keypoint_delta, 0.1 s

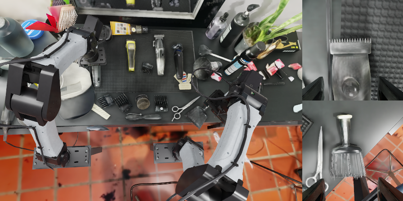R 317 683 131, 10 99 9, 69 -1 -72, 59. L -157 793 345, -2 99 12, 99 1 11, 60. Camera 814, 11 97 22, 99 -11 0

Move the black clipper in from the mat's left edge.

R500500500497500503503500497 L500501500460500496540500505
